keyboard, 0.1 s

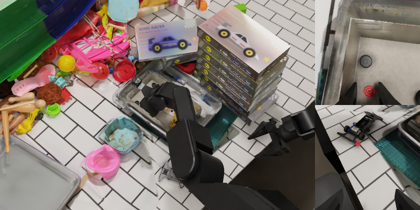R 301 1043 466, -80 57 -18, -21 0 98, 59. L -46 1130 664, -44 86 26, 54 3 84, 24. Camera 1151, 0 86 51, 100 0 0

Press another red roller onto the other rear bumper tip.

L> z2
